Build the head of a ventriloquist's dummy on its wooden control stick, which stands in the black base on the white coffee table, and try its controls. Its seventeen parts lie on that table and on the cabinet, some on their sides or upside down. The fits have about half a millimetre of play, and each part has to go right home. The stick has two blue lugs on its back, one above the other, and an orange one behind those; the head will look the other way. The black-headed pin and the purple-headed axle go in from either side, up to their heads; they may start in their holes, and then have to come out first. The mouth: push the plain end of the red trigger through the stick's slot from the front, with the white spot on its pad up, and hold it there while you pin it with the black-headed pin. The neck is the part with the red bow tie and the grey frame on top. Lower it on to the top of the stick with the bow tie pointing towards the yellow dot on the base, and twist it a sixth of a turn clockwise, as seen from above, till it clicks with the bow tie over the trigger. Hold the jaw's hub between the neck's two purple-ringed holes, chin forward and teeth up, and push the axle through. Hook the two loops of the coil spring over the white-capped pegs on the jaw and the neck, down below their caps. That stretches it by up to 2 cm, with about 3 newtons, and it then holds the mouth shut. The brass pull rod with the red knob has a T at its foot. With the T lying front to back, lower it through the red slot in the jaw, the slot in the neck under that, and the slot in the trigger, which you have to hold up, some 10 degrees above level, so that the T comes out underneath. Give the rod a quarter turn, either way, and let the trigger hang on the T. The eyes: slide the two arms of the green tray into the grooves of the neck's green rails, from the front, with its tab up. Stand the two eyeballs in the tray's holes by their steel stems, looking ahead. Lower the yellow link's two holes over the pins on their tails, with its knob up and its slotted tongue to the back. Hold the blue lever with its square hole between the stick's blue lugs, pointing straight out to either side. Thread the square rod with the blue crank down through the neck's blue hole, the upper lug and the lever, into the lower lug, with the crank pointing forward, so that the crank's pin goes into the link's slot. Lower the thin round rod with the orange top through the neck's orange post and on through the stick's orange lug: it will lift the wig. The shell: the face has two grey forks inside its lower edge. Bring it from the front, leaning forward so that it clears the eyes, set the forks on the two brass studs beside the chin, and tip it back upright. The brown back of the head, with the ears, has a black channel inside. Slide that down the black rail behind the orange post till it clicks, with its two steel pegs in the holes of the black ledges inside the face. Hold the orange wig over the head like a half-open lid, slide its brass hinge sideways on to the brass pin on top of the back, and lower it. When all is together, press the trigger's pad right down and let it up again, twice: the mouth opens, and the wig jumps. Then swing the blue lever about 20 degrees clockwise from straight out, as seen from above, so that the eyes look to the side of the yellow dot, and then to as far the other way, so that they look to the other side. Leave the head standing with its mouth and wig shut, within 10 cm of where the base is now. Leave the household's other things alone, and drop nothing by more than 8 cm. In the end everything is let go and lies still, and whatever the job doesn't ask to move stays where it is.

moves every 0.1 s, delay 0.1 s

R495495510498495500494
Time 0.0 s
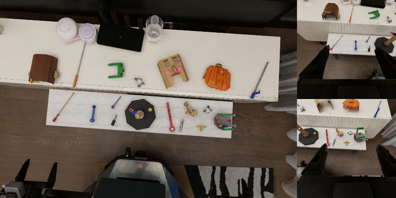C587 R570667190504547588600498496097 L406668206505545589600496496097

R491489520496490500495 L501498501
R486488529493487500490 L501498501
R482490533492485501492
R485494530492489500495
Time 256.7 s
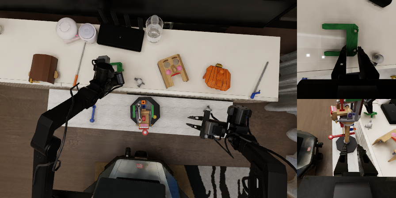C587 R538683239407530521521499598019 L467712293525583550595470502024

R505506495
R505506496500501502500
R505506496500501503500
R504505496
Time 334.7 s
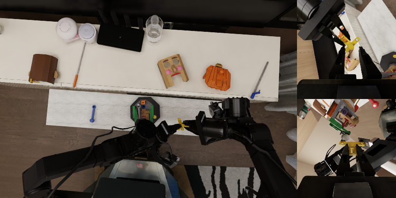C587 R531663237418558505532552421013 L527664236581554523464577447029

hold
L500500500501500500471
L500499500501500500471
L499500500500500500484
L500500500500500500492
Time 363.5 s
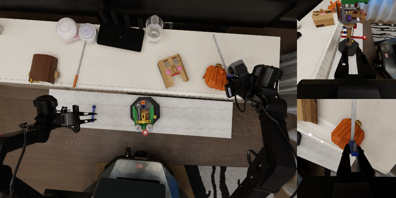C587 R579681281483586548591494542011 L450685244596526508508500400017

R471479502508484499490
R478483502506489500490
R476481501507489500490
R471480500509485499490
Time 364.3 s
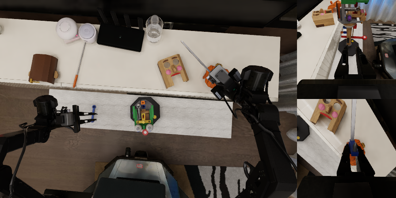C587 R558668282465576554565478573011 L450685244596526508508500400017

R465477493511482499490
R466477493512482499490
R466477491512482500490
R467478491512483500490
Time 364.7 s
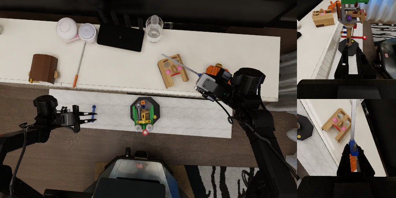C587 R546662279454570555545465582011 L450685244596526508508500400017

R468479490512483499490
R468480489512483499490
R468480487512483500490
R469480486513483500490
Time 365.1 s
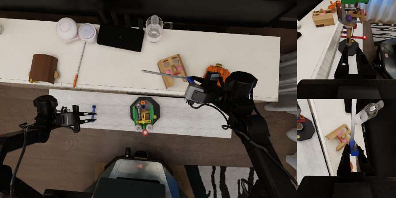C587 R536656276445564553527453584011 L450685244596526508508500400017

R470482486513484500490 L508488506499499501500
R471482486513485500490 L516477512497499503500
R480487490508490501490 L514478509
R484489491507492501490 L514473510500500502500
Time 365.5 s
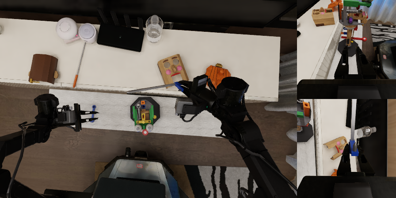C587 R525651272435557550509440579011 L453681245596528508509497400017

R484490491508491500490 L515472510496498503500
R482490489509489500490 L520466509496499503500
R487491492506492501490 L515471509
R487491492506493501490 L513470506499499502500
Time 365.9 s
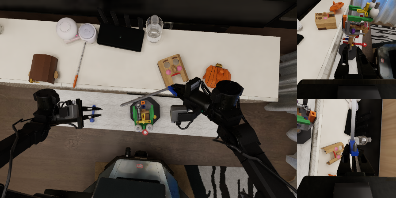C587 R520649269430553548499433574011 L458671249594533509512493401017

R485491491508492500490 L512468504496497503500
R482490489509490501490 L515463502495497503500
R487492491506493501490 L512467503
R487492491507493501490 L510467500499498501500
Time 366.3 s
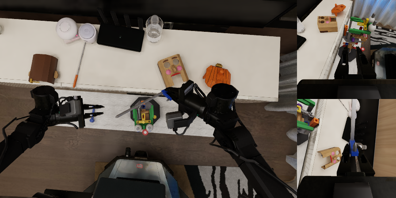C587 R514647266425549544491426566011 L463659251592537511516489402017

R485492490509492501490 L509465498496496502500
R483491488509491501490 L510461496495496502500
R487492490506493501490 L508466498
R488492490506493501490 L505466496498497500500
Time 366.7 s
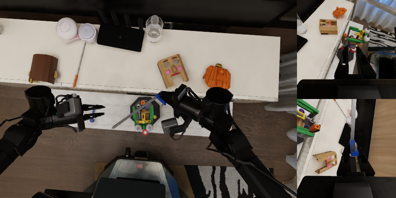C587 R509645262421545541484420558011 L466647250590541514521485404017

R486492489509492501490 L504465493495495502500
R483492486510491501490 L504460491494495502500
R487493489506493501490 L503465493498497500500
R488493489506493501490 L500467492497496500500
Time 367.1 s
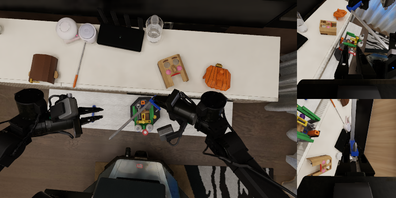C587 R504644259417542538479415547011 L467635248588544517528479407017

R486493488509492501490 L498467488493493502500
R483493485510490502490 L497462485491493502500
R489494489506493502490 L498469490496496500500
R490495490506494501490 L497472490494494501500
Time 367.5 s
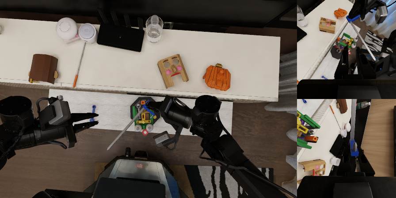C587 R499643255414538534475410537011 L466626245585549519537470412017

R488494488509493501490 L496476487487490504500
R490494490506495502490 L502486487485491506500
R495496495502498502490 L508493493487491506500
R499496499 L519512495486493509505
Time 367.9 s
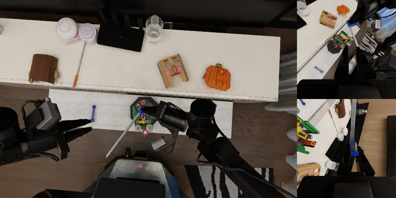C587 R496642252412535531473408528011 L465619242577560523554459427017

R500496500 L526522496487495510505
R500497499 L522520497490498508500
R500497499 L519516495493498507500
R500497500 L516512495495496506500
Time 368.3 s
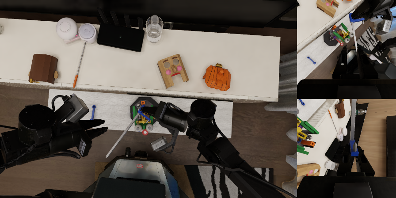C587 R496641252411534531474408528011 L474628241566573517564457437021

L516508493496497505500
L513508494496498505500
L512508495496499505500
L507504497498499503500
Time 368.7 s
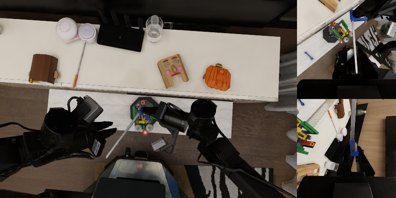C587 R496641252411534531474407528011 L478632239560578516570458442021

L505500496499498502500
L504499494499498503500
L505498492498498503500
L505498493498498504500
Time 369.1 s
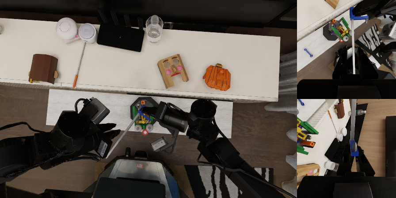C587 R496641252411534531474407528011 L480632238557580517573460444021

L506500492498498504500
L505499494
L502499497
hold
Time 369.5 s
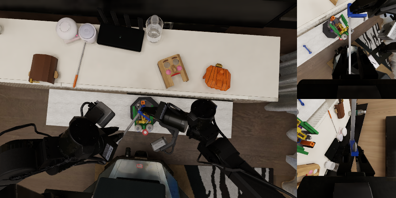C587 R496641252411534531474407528011 L482632235554583516575462447021

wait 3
L502506502501499501500
L505514504
L504512502
L502511502
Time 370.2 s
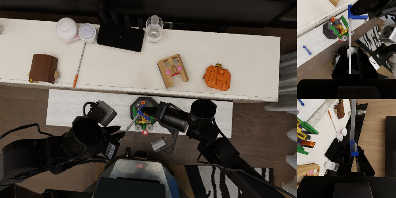C587 R496641252411534531474407528011 L483635236552583517577463447021

L504510503
L503508502
L503507501
L504507501
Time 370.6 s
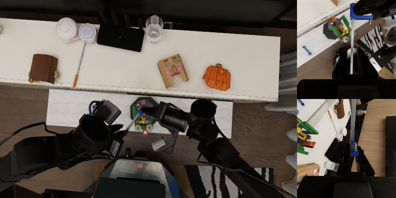C587 R496641252411534531474407528011 L484638237552583518577463448021

L504507502
L502506501
L503505501
L503506501
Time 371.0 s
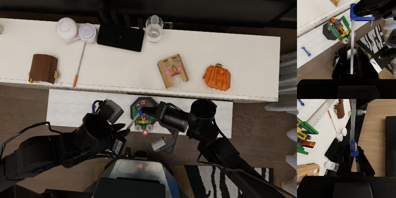C587 R496641252411534531474407527011 L485640237552583518577463448021

L504507502
L502505502
L501502501
hold
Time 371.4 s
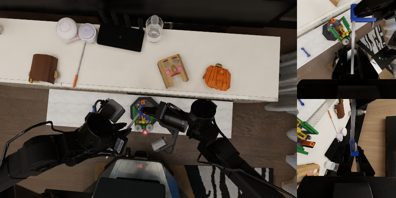C587 R496641252411534531474407527011 L486641238553583518577463448021

hold
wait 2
L500501500500500500479
L500501500500500500479
L500500500500500500491
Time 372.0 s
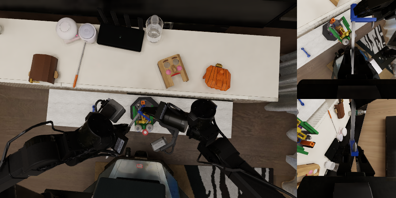C587 R496641252411534531474407528011 L486642238553583518576463447007

L499500500500500500495
L499500500500500500495
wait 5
R501500500
R502499501
R502499501499500500514
R501499501500500501510
R500499501500500501507
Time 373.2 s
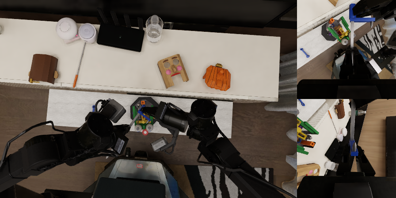C587 R496641252411534530474407528016 L487642238553583517576462447005

hold
hold
hold
R505500498
R509498497
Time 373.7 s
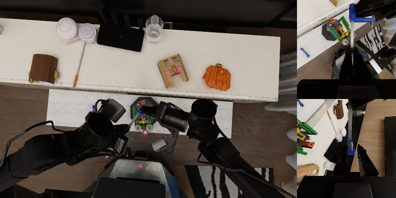C587 R496640252411533530475407527020 L486642238553583517576462447006

R514495495
R516494495
R513495496
R511495497
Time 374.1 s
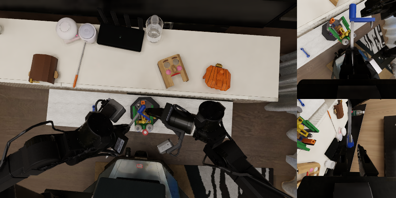C587 R501638250411533531475407528020 L486642238553583517576462447006

R510497497
R509497497
R509497497
R508497497
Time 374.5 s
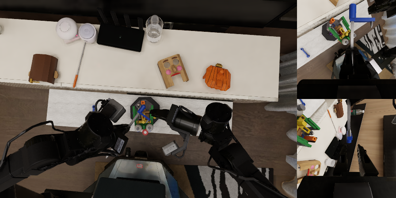C587 R503637250411533531475407528020 L486642238553583517576462447006

R508498497
R506498498
R504499498
R502500499
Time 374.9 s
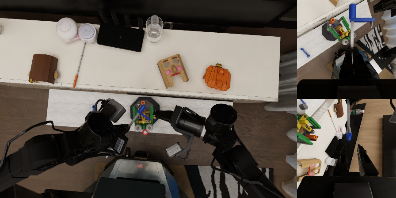C587 R506636249411533531475407528020 L486642238553583517576462447006

hold
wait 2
R503509500496500500500
R507518502491501501500
R510530503485502502500
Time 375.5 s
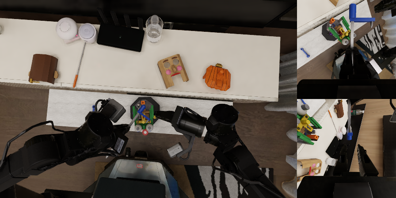C587 R507637248410533530476408530020 L486642238553583517576462447006

R512538502482503502500
R508530502488502500500
R510529501487502500500
R512531500484503502500
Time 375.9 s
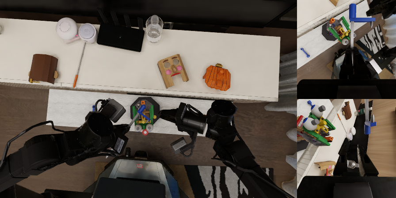C587 R510648248410536525479415548020 L486642238553583517576462447006

R517536500481505502500
R518539499480505502500
R519536498480505503500
R519534497481505503500
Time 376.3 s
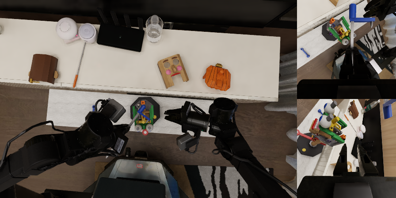C587 R516659247409537520486428568020 L486642238553583517576462447006

R520533496481506503500
R520531496481506504500
R521529495481506504500
R521528495481507504500
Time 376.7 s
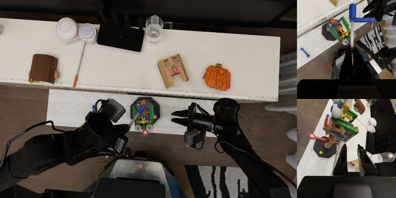C587 R524670244408535517497449586020 L486642238553583517576462447006

R522526494481507505500
R522525493482507505500
R522523493482508505500
R520520493484508505500
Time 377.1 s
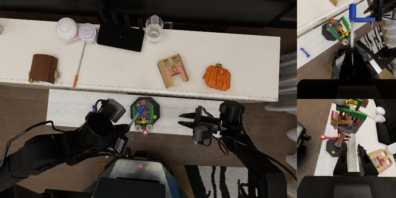C587 R531678241407532518509473596020 L486642238553583517576462447006

R514514495489505504500
R512511496491504503500
R511510496491504503500
R510510496492504503500
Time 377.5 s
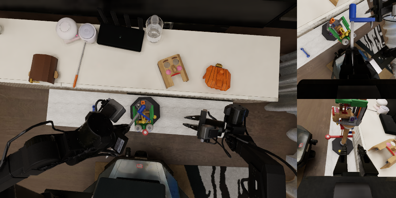C587 R536682239406529520516485598020 L486642238553583517576462447006

R508509496493504503500
R506507497495503502500
R506505498496502501500
R506505498495502502500
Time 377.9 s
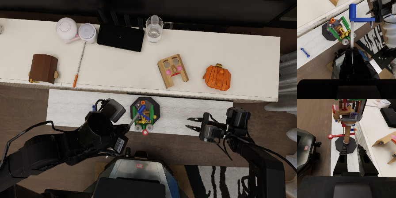C587 R538684238406527521520493598020 L486642238553583517576462447006

R507505498494503503500
R506506497494503502500
R504505498497502501500
R502503500
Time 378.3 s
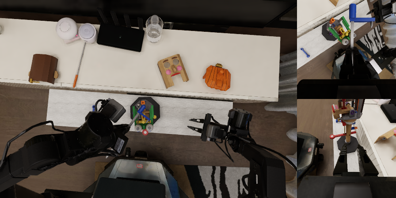C587 R540685237406526522523500597020 L486642238553583517576462447006

hold
hold
hold
hold
L508503504502502496495
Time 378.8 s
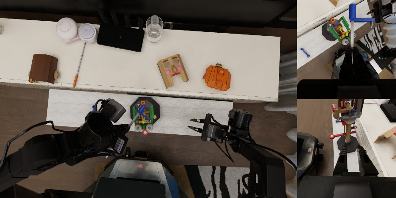C587 R540685237406526523523500597020 L486642238553583517576462447006

L515507508503504492495
L519511511505506488495
L519513513507507486495
L515511513509506486495
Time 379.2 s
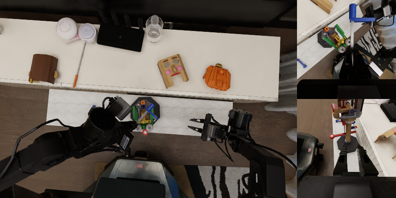C587 R540686237406526523523500597020 L495645241567572517564455438006

L511510513510506487495
L507508511510507488495
L504507511511506488495
L501506509513505488495
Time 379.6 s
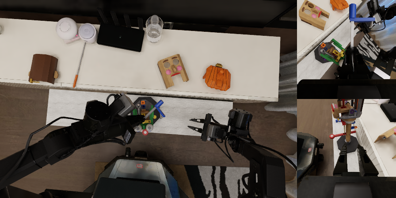C587 R540686237406526523523500597020 L499647245579558519550454427006

L498505508513505489495
L495504505514505490495
L493503504515505490495
R488492504496499498500 L491502501515505491495
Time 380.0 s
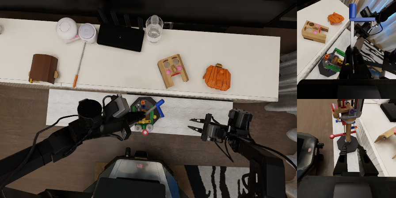C587 R540686237406526523523500597020 L499648247590538521535464413006

R475485509493499497500 L489502501514504492495
R477484508497498498500 L492501500509502495495
R476479507500498499504 L492500500508501496495
R474478508496500497500 L492498498510503496495
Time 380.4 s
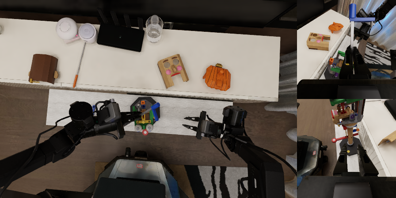C587 R534682239407531520525511596021 L496648247594527521528475407006

R468472509496499497500 L489498498511503495495
R468467508497500499500 L489499497511502495495
R470465506497501500500 L488499496511502496495
R471465505497501499500 L489499494511503496495
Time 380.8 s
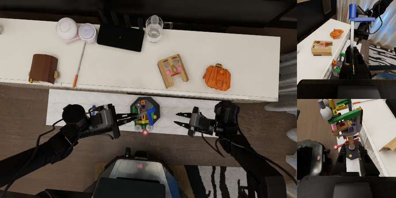C587 R524675242408535519527517595023 L493648246596518520523486404006

R473463503498502500505 L489498495510502496495
R474461502498503501505 L490499496509501497495
R476461501498503502500 L491499496508501498495
R478458499498504503500 L495499498504501498495
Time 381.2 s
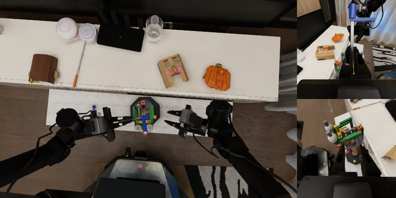C587 R515664244410537521532524592027 L490647244598511519520498402006

R481458498498505503500 L497499500
R482457497498504503500
R484456496498505504500
R487459495498505505500
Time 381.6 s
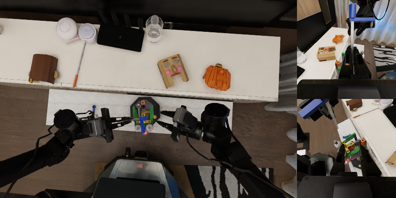C587 R508649244411536527539533586027 L489647243598509519519500402006

R490463495499504504500
R493470496500503503500
R496479497
R497483497500501502500
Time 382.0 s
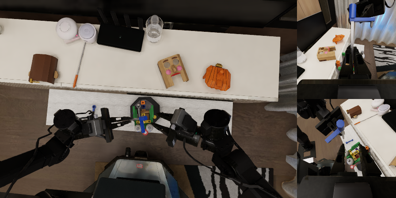C587 R505639243411533530542536584027 L489647243598509519519500402006

R498485498499502502500
R498485498499502502500
R499486498500502502500
R499487498
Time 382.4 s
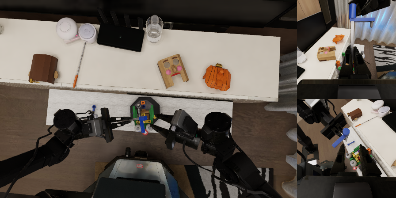C587 R504635243411532532543539582027 L489647243598509519519500402006

R500488498500501502500
R500488498499502502500
R500489498
R499491499
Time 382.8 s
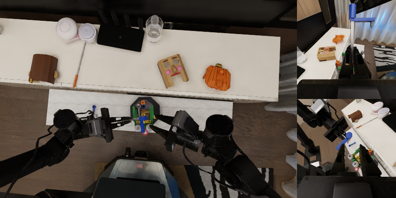C587 R503632242411531533544541580027 L489647243598509519519500402006

R500494499
R500496500
R501497500
R501497500
R501498500
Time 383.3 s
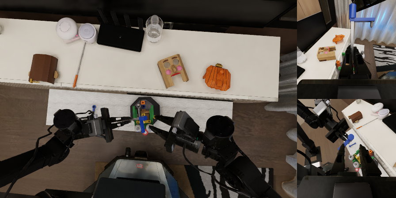C587 R503631242411530533544541580027 L489647243598509519519500402006

R500498500
hold
hold
hold
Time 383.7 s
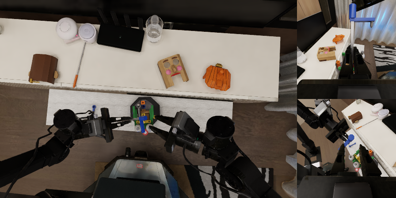C587 R503631242411530533544541580027 L489647243598509519519500402006

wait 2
R493503502500500501500
R487505504501500502500
R486506504
R486509503
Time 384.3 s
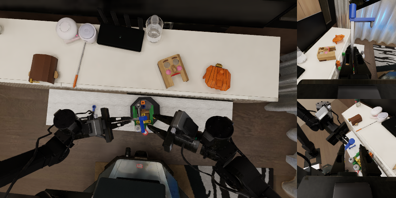C587 R501630243410528535544540581027 L489647243598509519519500402006

R488508503
R489506503
R491504503
R491504503
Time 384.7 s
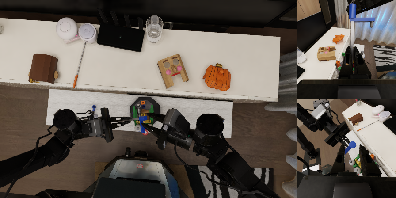C587 R498632244410529534543540581027 L489647243598509519519500402006

R491504503
R492504503
R495503502
R497503501
